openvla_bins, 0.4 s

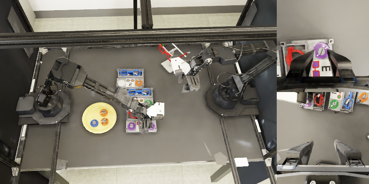R 198 -29 1125, -34 54 77, -15 -84 52, 51. L 62 164 1236, 41 50 76, -4 85 -53, 28. Camera 1175, 0 -52 -86

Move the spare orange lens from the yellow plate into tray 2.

128 128 128 128 128 128 207 126 109 104 127 131 126 117
